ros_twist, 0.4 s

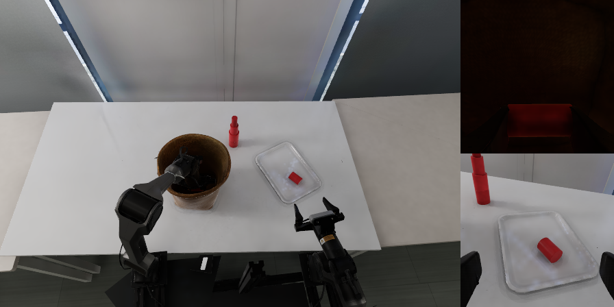R 179 -264 166, 94 18 -29, 21 -97 8, 100. L 293 149 61, 6 -6 -100, -7 -100 5, 48. Camera -141 32 1073, 50 -2 -86, -1 -100 1

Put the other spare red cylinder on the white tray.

right_twist: {linear: {x: 0.000, y: 0.000, z: 0.000}, angular: {x: 0.00, y: 0.00, z: 0.00}}
right_gripper: {position: 0.100}
left_twist: {linear: {x: 0.033, y: -0.051, z: 0.208}, angular: {x: -0.25, y: -0.34, z: -0.12}}
left_gripper: {position: 0.004}
